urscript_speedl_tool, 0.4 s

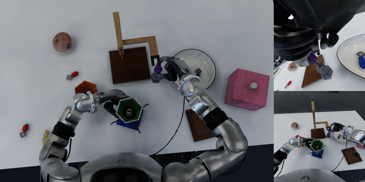R 76 816 293, -70 71 3, -4 0 -100, 25, tips -12 -77 136, -11 -115 134, 0 -77 86, 15 -79 83, 27 -83 74. L -34 866 156, 60 50 -63, 73 -1 69, 53, tips -4 66 135, -6 132 132, 6 81 80, 21 84 75, 35 84 71. Camera 956, 0 97 26, 100 0 0

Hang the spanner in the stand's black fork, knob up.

speedl(in_tool([0.001, 0.000, 0.001, 0.00, 0.00, 0.00]), a=5) # right
rq_move(212) # right
set_thumb([0.000, 0.000, 0.000]) # right
set_index([0.000, 0.000, 0.000]) # right
set_middle([0.000, 0.000, 0.000]) # right
set_ring([0.000, 0.000, 0.000]) # right
set_little([0.000, 0.000, 0.000]) # right
speedl(in_tool([0.000, 0.000, 0.000, 0.00, 0.00, 0.00]), a=5) # left
rq_move(132) # left
set_thumb([0.000, 0.000, 0.000]) # left
set_index([0.000, 0.000, 0.000]) # left
set_middle([0.000, 0.000, 0.000]) # left
set_ring([0.000, 0.000, 0.000]) # left
set_little([0.000, 0.000, 0.000]) # left
